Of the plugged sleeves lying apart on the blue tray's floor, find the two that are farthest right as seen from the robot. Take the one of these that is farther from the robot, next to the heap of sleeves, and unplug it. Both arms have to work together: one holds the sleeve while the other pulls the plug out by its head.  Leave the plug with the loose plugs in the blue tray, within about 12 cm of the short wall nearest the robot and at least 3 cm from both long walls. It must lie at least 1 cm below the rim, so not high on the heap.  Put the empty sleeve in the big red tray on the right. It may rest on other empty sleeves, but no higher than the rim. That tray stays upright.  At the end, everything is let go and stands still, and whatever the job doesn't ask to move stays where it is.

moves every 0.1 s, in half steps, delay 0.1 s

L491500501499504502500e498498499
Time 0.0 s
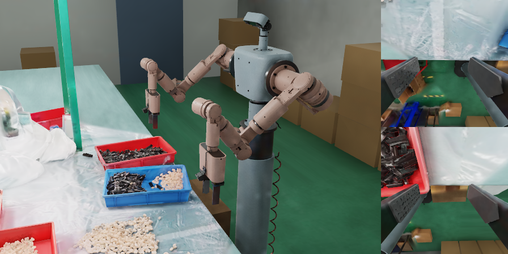C519 R449684774499600501466498594082e485650808 L520684576499600499467501594082e552652613

R496498499 L466492500496516505500e494494494
R496498499 L435488504495530509500e488488491
L402486513494544511500e485480488
L377482530493556514500e479476486
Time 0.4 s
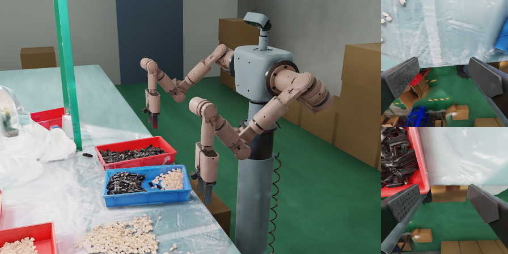C519 R449684774499600501466498594082e485650808 L511684577494600497481502598082e551651613

L365482551492566516500e479474486
L356484575494572517500e476470485
L360490598496574516500e475466482
L374496620500574513500e474462484
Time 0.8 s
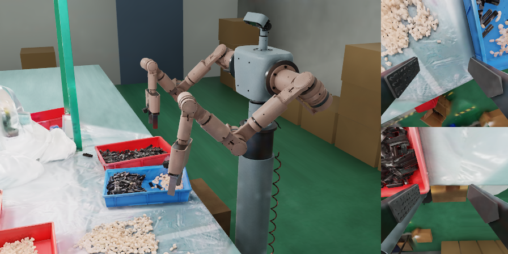C519 R449684774499600501466498594082e485650808 L482682591481598500529506595082e547645611

L394506634504570512500e473460486
L417516640507566509500e476460485
L440524638509560505500e475458487
L459530630509554503500e476456489
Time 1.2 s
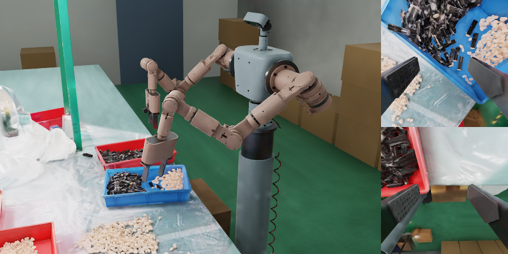C519 R449684774499600501466498594082e485650808 L459686625477596518576506565082e542637608

L476534615510544502500e478458490
L488536593511534500500e480460491
L494534570511526500500e482462491
L496532552509518499500e486464493
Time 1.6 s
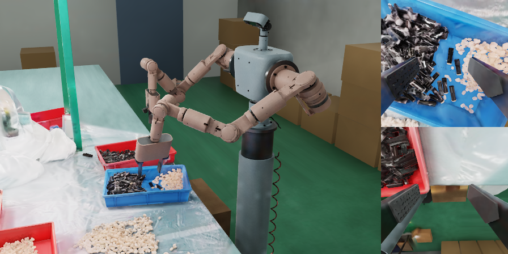C519 R449684774499600501466498594082e485650808 L456694648483593533591502542082e538630607

L494526534507512498500e487468495
L493520519504506499500e488472498
L495512509504502501500e493482495
L497506501e497488497
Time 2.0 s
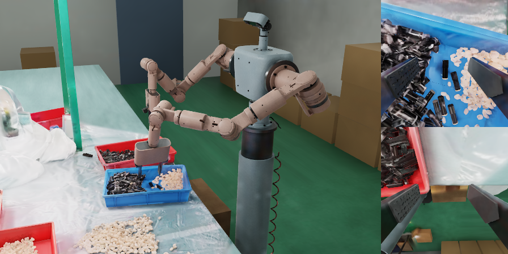C519 R449684774499600501466498594082e485650808 L455699654485591538593500537082e536625606

L498502495e496490501
L498500493
L498498493
L500496494
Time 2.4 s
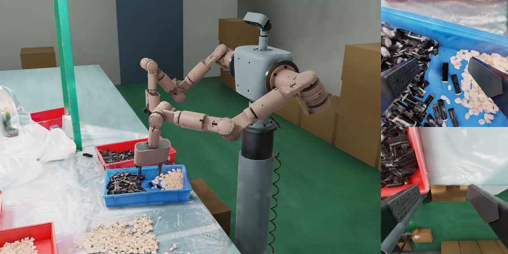C519 R449684774499600501466498594082e485650808 L455699654485591539593500537082e536625605

L499496496
L498498493
L499498496
hold
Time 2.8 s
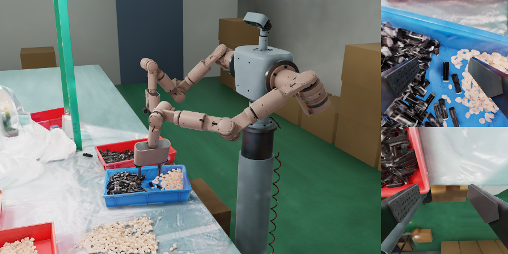C519 R449684774499600501466498594082e485650808 L455699654485591538593500537082e536625605

hold
hold
L503502499500500500460
L504506499500500500460
L504512499500502500465
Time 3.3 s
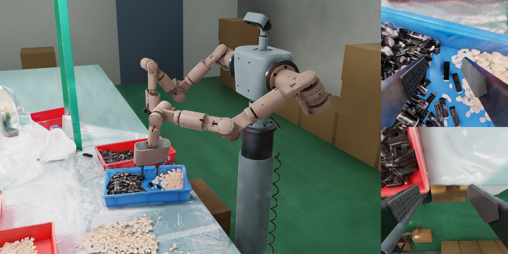C519 R449684774499600501466498594082e485650808 L454699653484591538593501537053e536625605

L505518498500502500477
L504514499500502500490
L504514499e498494495
L503514499e498494493
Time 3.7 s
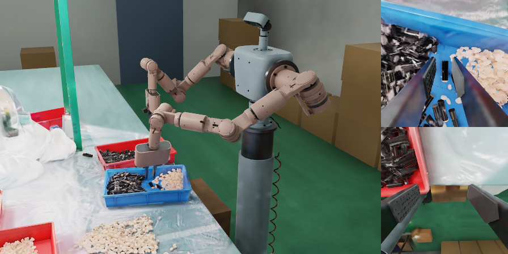C519 R449684774499600501466498594082e485650808 L456702654485591539594501535025e536626604

L504514495
L503510497
L500508500
L500510500
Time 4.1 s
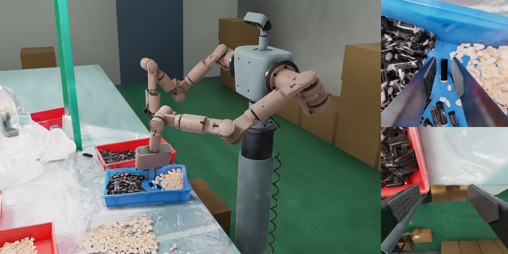C519 R449684774499600501466498594082e485650808 L456704653485591538594501535024e537626603

L500508500
L500508500
L502508501
L502506501
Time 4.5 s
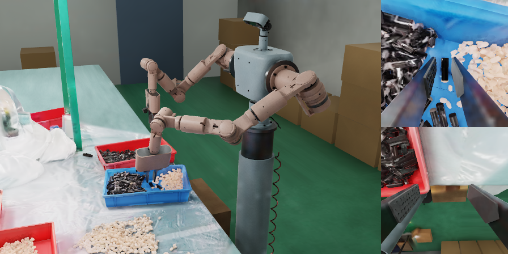C519 R449684774499600501466498594082e485650808 L456706652485591538593500536024e537626604

L500506500e497494503
L500506500
L500504500
L500504500
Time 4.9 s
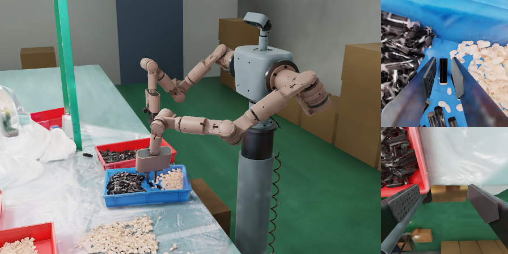C519 R449684774499600501466498594082e485650808 L456707653485591538594500535024e537627604

hold
L500504500
L500504500
L500504500
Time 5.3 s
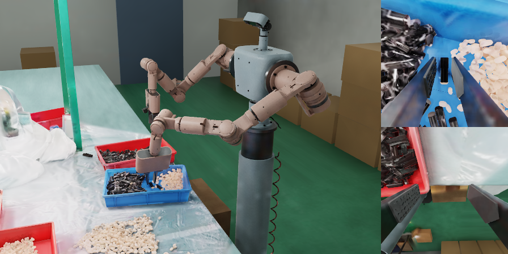C519 R449684774499600501466498594082e485650808 L456707652485591538594501535024e537627604

L500506500
L500506500
L500506500
L500504500
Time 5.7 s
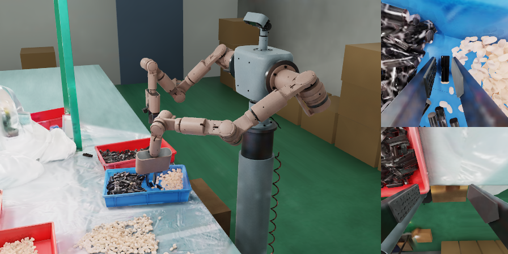C519 R449684774499600501466498594082e485650808 L456709652485591538593501536024e537627604

hold
hold
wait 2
R500500500500500500460 L501502504
R500500500500500500460 L499502508
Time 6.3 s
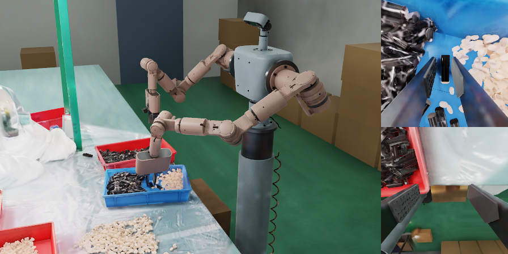C519 R449684774499600501466498594070e485650808 L456709652485591538593501536024e537627604

R500500500500500500469 L499502508
R500500500500500500481e493488525 L500502506
R499500502500500500491e493488525 L501500504
R498498506
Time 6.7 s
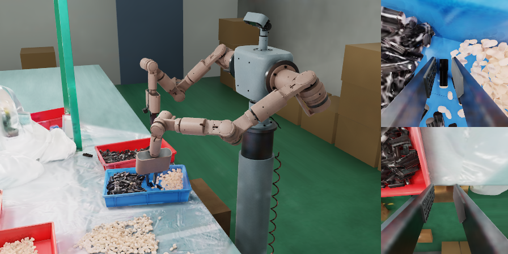C519 R449684774499600501466499594030e485650810 L456709654485591538594501535024e537627605

L500500500500500500485
L500502500500500500485
L500500500500500500495
hold
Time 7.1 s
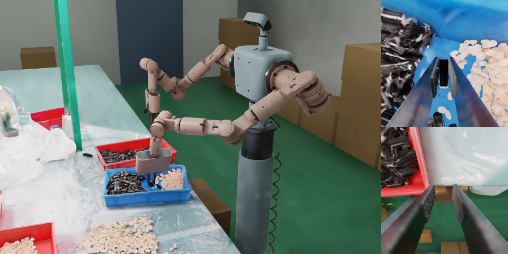C519 R449684774499600501466499594028e485649811 L456709654485591538594501535014e537627605

hold
hold
L500490500501500498505
L500476500
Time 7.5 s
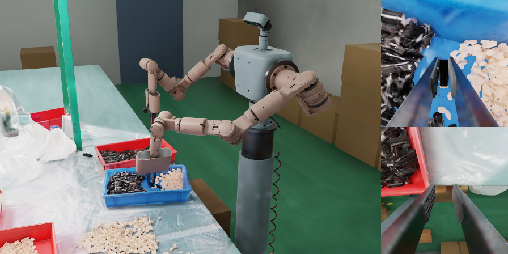C519 R449684774499600501466499594028e484649811 L456709654485591538594500535014e537627605

L500474500
R501496498e490484522 L500476500499486497500
R501490498e487476525 L501478498498472493500
R498488499 L501482498498468493500
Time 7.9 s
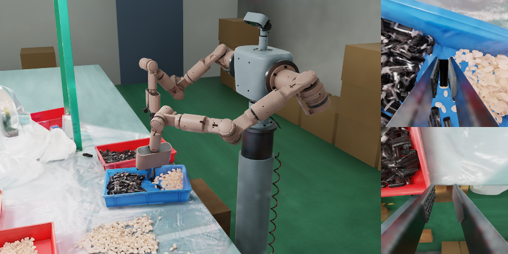C519 R450684774499600501466499594028e484647813 L456703656484591538590498543014e536626604

R499488497 L501486496498466493500
R501488498 L501486496498466493500
R499488497e487478519 L501484496498466493500
R499488496e486472522 L503484497498466493500
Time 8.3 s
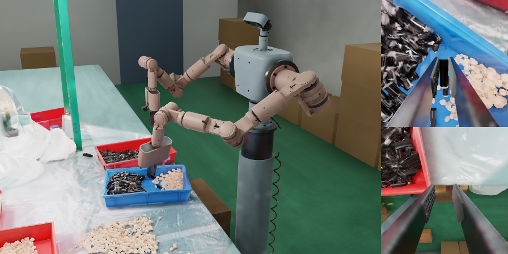C519 R450681773499600501466499594028e482644814 L456700655480593532573492568014e537628602

R498488499 L503484497498468493500
R499488497 L505484498499468491500e502510513
R499488497 L505484498499466491500e501510515
R499488497e490476516 L505486498499466491500
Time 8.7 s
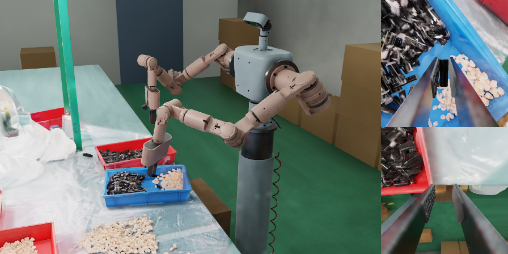C519 R449679773498600501466499594028e480641816 L457698652480595525555490583014e538629603

R501488496e488472521 L508486496498466493500
R498488499 L508484496498466493500
R498488499 L508486496498468493500
R499488497 L508486496499466491500
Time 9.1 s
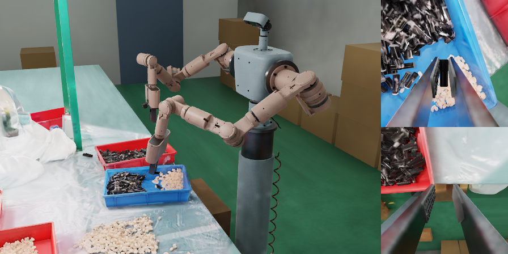C519 R449677772498600501466499594028e478637818 L459695651480596519530488595014e537629605

R499488496e491476514 L508486495501466492500
R501488496e489472517 L508486495500466494500
R498488499 L509488493498466493500
R499488497 L510488495499466491500
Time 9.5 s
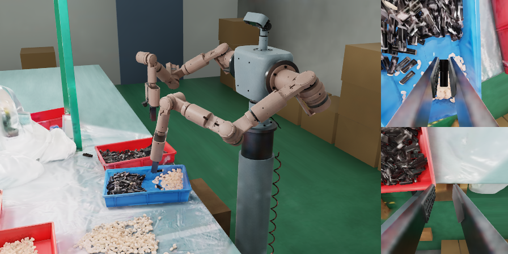C519 R449674771499600501466498594028e476633820 L461693650481597513503487599014e537629607

R501488498 L510488495499466491500
R499488496e491476512 L511488493498466493500
R499488496e490472516 L511490493498466493500e492484504
R498488499 L511490493499466491500e490480503
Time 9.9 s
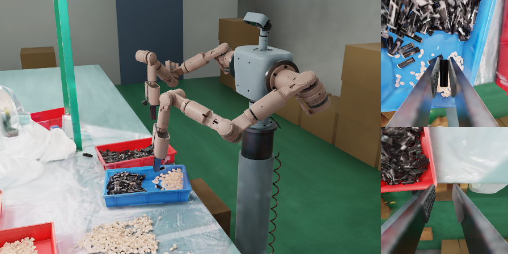C519 R449672771499600501466499594028e475630820 L464690648485599507471489595014e536627610

R499488497 L512488491499466491500
R499488497 L512488491499466491500
R499488496e493478508 L511490493499466491500
R501488496e493474512 L511490493498466493500
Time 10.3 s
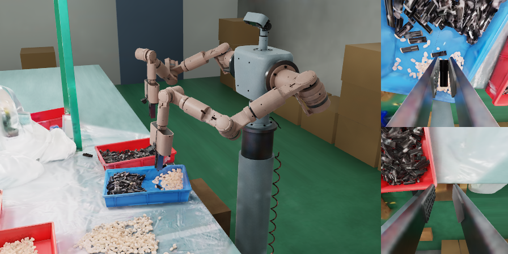C519 R449670770498600501466499594028e474627821 L466688647490599504450492586014e534624612

R499488497 L513490494498466493500
R498492499 L507494498499480496500e495484496
Le496488492
hold
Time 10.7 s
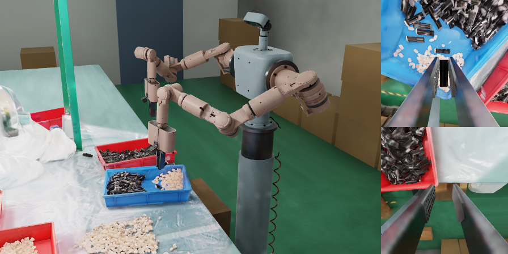C519 R449668770498600501466498594028e473624822 L468686647493600502435494575014e533622614

hold
hold
R500506489e500502494
R496522458501500504500e498508471
R494542417502500511500e497516444
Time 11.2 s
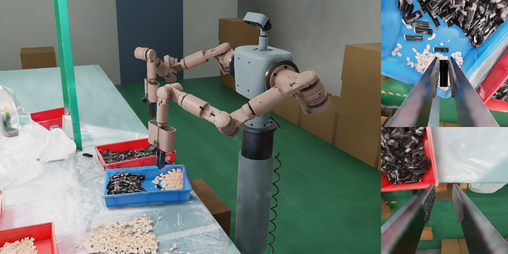C519 R449669768498600501466498594028e473625820 L468686647493600502435494575014e533621614

R497558380502498518500e498520418
R503566346500494523500e502522394
R510562321497490531500e509520380
R523554296493484538500e517516366
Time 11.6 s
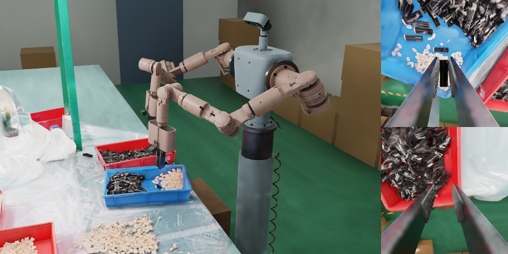C519 R448681742483599502466493594028e473628803 L468686647493600502435494575014e533621614

R535538281487478542500e526508363
R555520271481472546500e534502364
R573498275475466544500e542496373
R588480285472462541500e546490385
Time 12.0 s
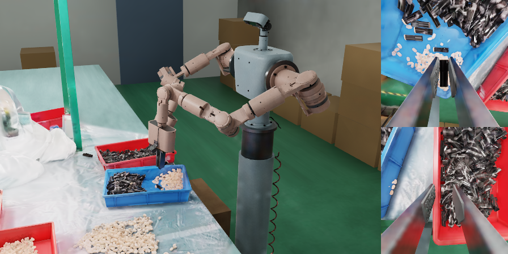C519 R456688697455588486456491589028e479630776 L468686647493600502435494575014e533621614

R599466304471462538500e548486396
R599460338474466531500e544486418
R583464381479472522500e534488440
R556476429487482512500e521492465
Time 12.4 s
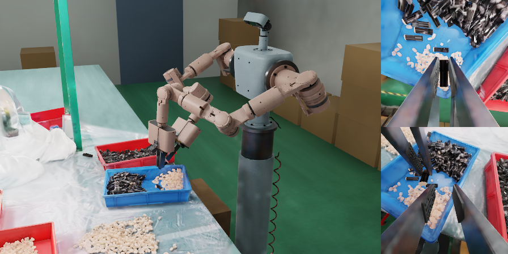C519 R477681657442567455435495576028e487628757 L468686647493600502435494575014e533621614

R525490471496492505500e510496484
R504498495
hold
hold
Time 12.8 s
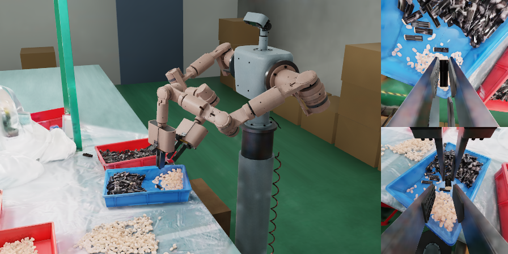C519 R479680654442565452433495574028e489627754 L468686647493600502435494575014e533621614

hold
R496504501
R489508502
R486508503
R485508505
R487510500
R489510496e507518505
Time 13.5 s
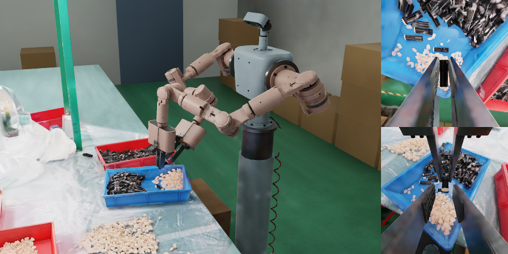C519 R476681654442565452433495574028e489628755 L468686647493600502435494575014e533621614

R491510495e507520505
R491510495
R495506496
hold
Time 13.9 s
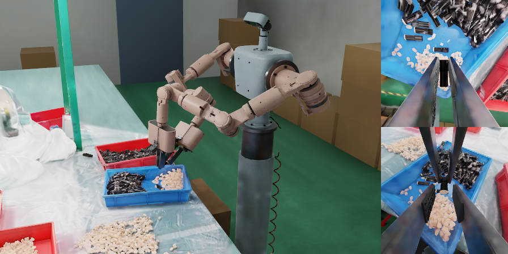C519 R475683653441565452433495574028e490630755 L468686647493600502435494575014e533621614

R500500500500500500482
R500500500500500500482
R500500500500500500492
hold
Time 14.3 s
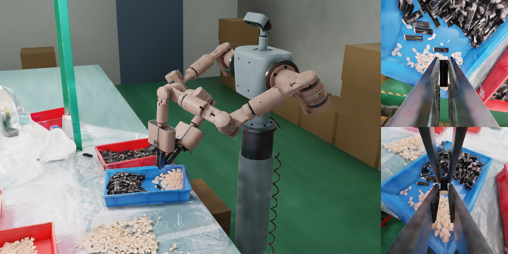C519 R475683653441565452433495574013e490630755 L468686647493600502434494575014e533621614

hold
hold
R503498503500500500507
R508496507
R510496508
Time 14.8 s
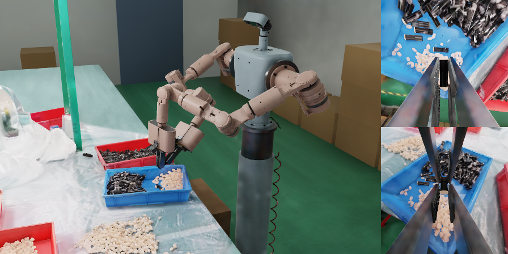C519 R475683654441565452433495574013e490630755 L468686648494600503435494575014e533621614

R508496507
R505498504 L499500496
R505498504e505514504
R507496505e507516505
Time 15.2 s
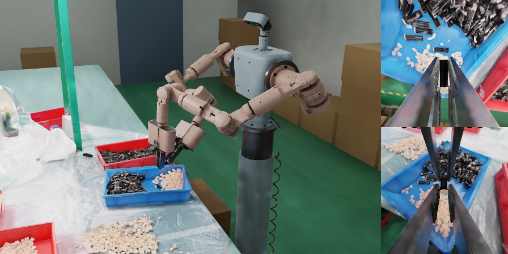C519 R476682655441565451433494574013e490630756 L468686647493600502434494575014e533621614

R507498505
R508486507
R510472508
R505480504
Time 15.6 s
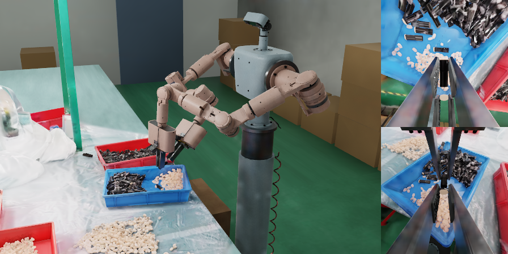C519 R478679656441565452433495574013e490631756 L468686647493600502434494575014e533621614

R500494500
hold
hold
L497480497
L495462492
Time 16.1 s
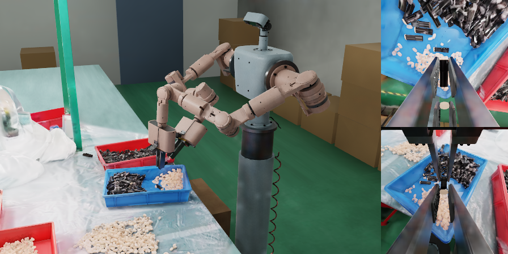C519 R478678656441565451433495574013e490631756 L468686647493600502434494575014e533621613

L493454489
L493454491
L493454491
L493454491
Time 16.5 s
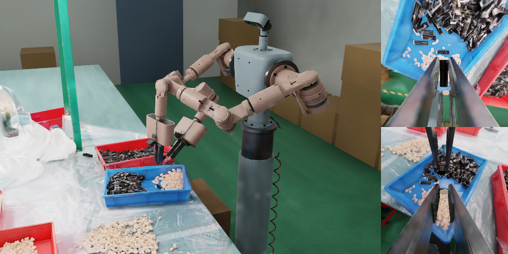C519 R478678656441565451433495574013e490630756 L467677644493600501434495575014e532615613

L496472494e495474490
L499492497e497486490
hold
hold
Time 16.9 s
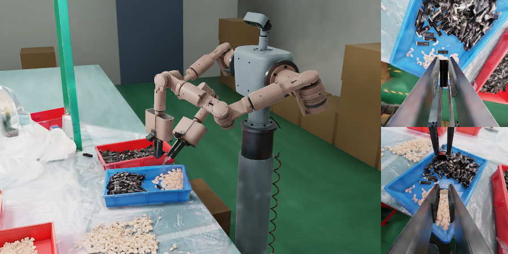C519 R478678656441565451433495574013e490630756 L466672643493600502435494575014e531611612

hold
hold
R499506496501500498500e503502499
R495520483508496496500e507502492
R492538469514492490500e515502482
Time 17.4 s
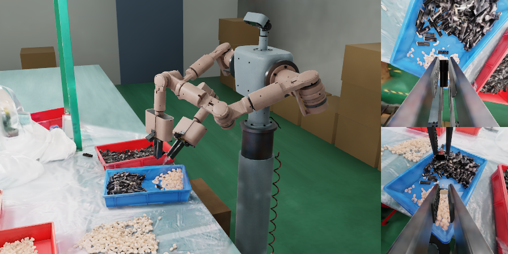C519 R477680655442566453432493573013e491631755 L466672643493600501435494575014e531611612

R495550456516490485500e520502475
R498560453518488481500e525500471
R501564451514486478500e526500469
R508560454511488476500e525500471
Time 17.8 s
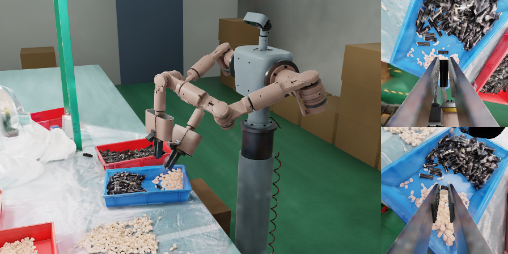C519 R476690647454577457425492566013e494631751 L466672643493600501435494575014e531611612

R509554463507490479500e525498473
R508544473504492482500e520500480
R508526484502496488500e513500488
R505510493e506500496
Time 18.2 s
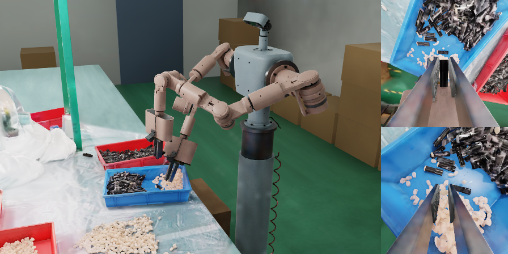C519 R477700640468585458420499559013e498630746 L466672643493600501435494575014e531611612

R503500497
hold
hold
hold
R500500500500500500514
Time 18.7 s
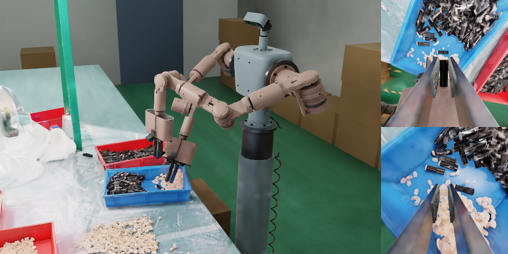C519 R477701640469585458420500559013e499630745 L466672643493600501435494575014e531611612

R500500500500500500512
hold
hold
hold
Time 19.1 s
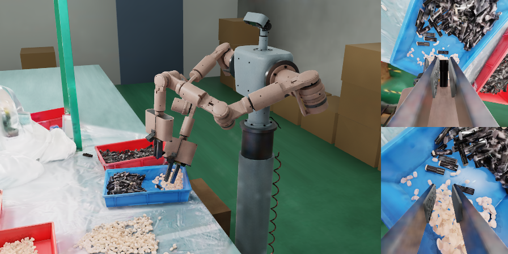C519 R478701640469585458420500559025e499630745 L466672643493600501435494575014e531611612

hold
R501464503
R502426507
R497410508
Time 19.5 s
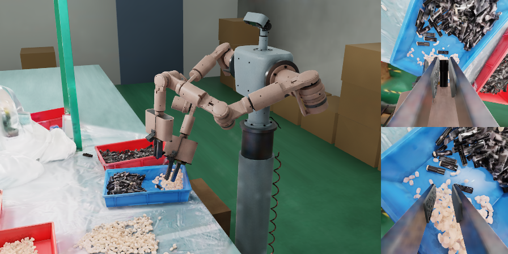C519 R479697640470586458419500559025e498629745 L466672643493600501435494575014e531611612

R497408509
R496444505
R496482501
hold
